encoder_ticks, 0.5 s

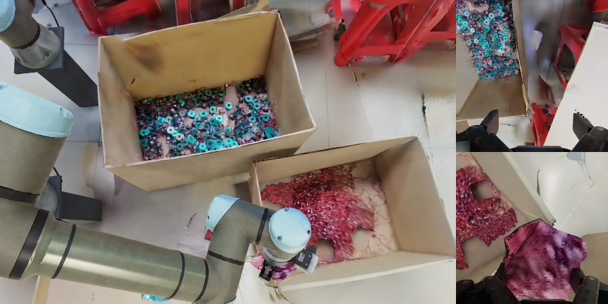R joints 66 -53 84 -128 -104 -169, 681 -497 448, 0 -26 -96, -58 -79 22, 73. L joints 72 -126 111 -104 -83 -14, 377 318 825, 49 -2 -87, 3 100 0, 88. Camera 571 -405 1304, 3 25 -97, 99 -12 0
2793,1450,3007,588,865,122,73,2867,612,3311,869,1104,1891,88

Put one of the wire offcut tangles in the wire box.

2811,1651,2766,661,917,176,55,2867,612,3311,869,1104,1891,88
